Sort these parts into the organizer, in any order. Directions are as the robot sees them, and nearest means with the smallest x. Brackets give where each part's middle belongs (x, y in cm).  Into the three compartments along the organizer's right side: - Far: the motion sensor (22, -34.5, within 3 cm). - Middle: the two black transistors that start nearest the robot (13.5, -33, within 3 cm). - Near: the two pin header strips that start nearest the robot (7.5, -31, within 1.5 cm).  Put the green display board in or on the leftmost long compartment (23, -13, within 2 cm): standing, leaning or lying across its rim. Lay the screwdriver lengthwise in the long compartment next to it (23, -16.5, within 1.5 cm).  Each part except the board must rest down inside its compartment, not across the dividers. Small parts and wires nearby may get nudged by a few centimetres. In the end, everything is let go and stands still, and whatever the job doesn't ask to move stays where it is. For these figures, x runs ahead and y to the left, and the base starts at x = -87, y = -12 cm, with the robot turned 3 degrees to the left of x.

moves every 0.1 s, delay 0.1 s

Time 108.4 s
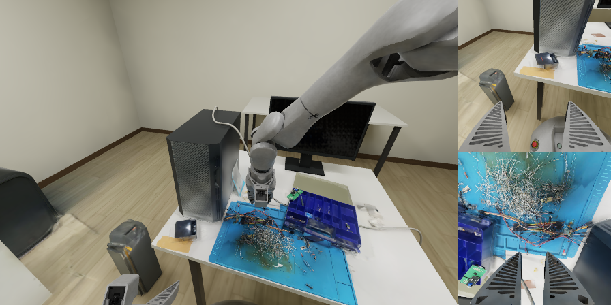C530 R531639389509594534401505513046e576502321 L449646319498564576600501501119e439564174 E500530

R486505494500493501500
R486505496501493501500
R485506495501492501500
R486507495500493500500
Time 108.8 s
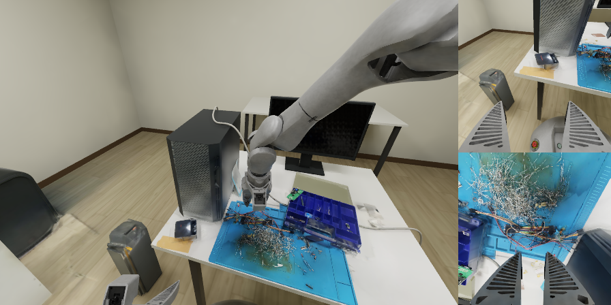C530 R525641387504593535400503503046e575503321 L449646319498564576600501501119e439564174 E500530

R488507496500493500500e500507502
R488506496501494501500e502507501
R490506495500495501500
R490505497500495501500
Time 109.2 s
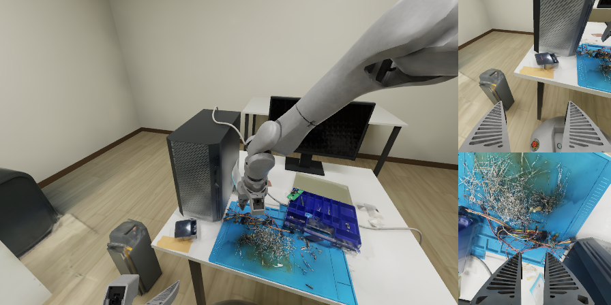C530 R520643385500593536400503493046e574504322 L449646319498564576600501501119e439564174 E500530

R490505497500495501500
R491505497500495501500
R492505497500495500500
R494505497500496500500
